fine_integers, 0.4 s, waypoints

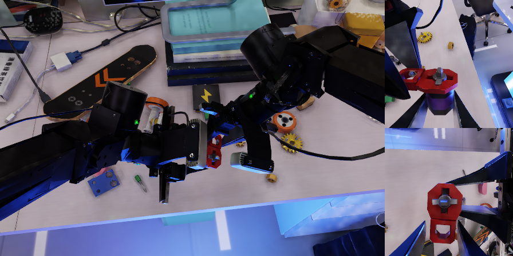R 322 -52 117, -7 58 -81, 2 81 58, 36. L 295 -23 97, -1 -82 -57, -97 15 -19, 29. Camera 77 17 605, 49 -5 -87, -11 -99 0
32238,-5210,11732,21,-29197,-9354,3623,29478,-2256,9650,14464,-18721,9663,2890

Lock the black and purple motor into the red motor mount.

31966,-7905,15426,-409,-29645,-7981,3592,29577,-2097,9403,14678,-18775,9570,0
